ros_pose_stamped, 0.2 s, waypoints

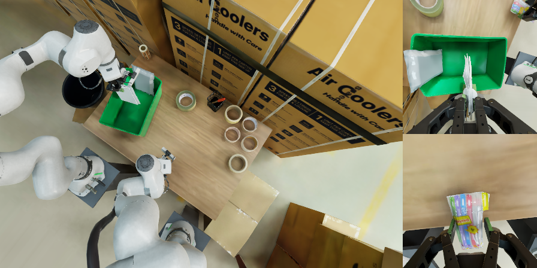R 198 -15 41, -11 1 -99, -9 -100 0, 57. L 437 306 280, -17 -7 -98, -94 -28 18, 9. Camera 329 -215 1201, 15 10 -98, 57 -82 0
right_pose: {position: {x: 0.1979, y: -0.0145, z: 0.0413}, orientation: {x: -0.997, y: 0.044, z: 0.056, w: 0.001}}
right_gripper: {position: 0.0571}
left_pose: {position: {x: 0.4368, y: 0.3057, z: 0.2801}, orientation: {x: 0.798, y: -0.596, z: -0.045, w: 0.081}}
left_gripper: {position: 0.0091}

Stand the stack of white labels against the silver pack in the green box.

right_pose: {position: {x: 0.2023, y: -0.0043, z: 0.0352}, orientation: {x: -0.997, y: 0.053, z: 0.055, w: 0.006}}
right_gripper: {position: 0.0166}
left_pose: {position: {x: 0.4956, y: 0.3238, z: 0.2321}, orientation: {x: 0.792, y: -0.600, z: -0.067, w: 0.087}}
left_gripper: {position: 0.0003}
